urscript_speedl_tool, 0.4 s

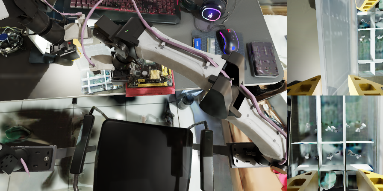R -106 536 239, -37 92 -8, -19 1 98, 43. L -225 471 303, 32 95 4, 16 -2 -99, 30. Camera 559, 1 96 28, 100 -1 0

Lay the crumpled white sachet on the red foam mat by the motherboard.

speedl(in_tool([-0.010, -0.018, -0.008, 0.01, 0.03, 0.01]), a=5) # right
rq_move(137) # right
speedl(in_tool([0.000, 0.000, 0.000, 0.00, 0.00, 0.00]), a=5) # left
rq_move(177) # left
